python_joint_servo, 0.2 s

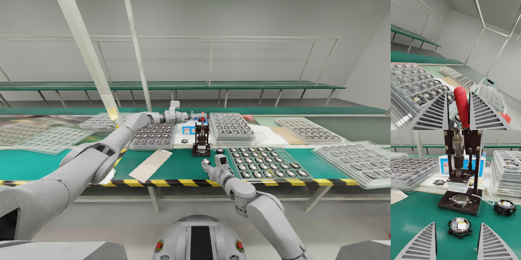R joints -89 -15 -20 -134 15 -45 -17, 395 -58 74, 88 23 -42, 25 -97 0, 73. L joints 20 25 30 -59 -51 34 -53, 579 -24 299, 37 -93 -8, -81 -37 45, 35. Base. Camera -121 25 597, 86 0 -50, 0 -100 0
right.servo_j([-1.555, -0.261, -0.353, -2.345, 0.256, -0.791, -0.289])
right.gripper.move(0.073)
left.servo_j([0.351, 0.444, 0.519, -1.027, -0.881, 0.585, -0.931])
left.gripper.move(0.035)
base.move(0.000, 0.000, 0.000)

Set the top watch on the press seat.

right.servo_j([-1.546, -0.263, -0.352, -2.326, 0.257, -0.788, -0.276])
right.gripper.move(0.068)
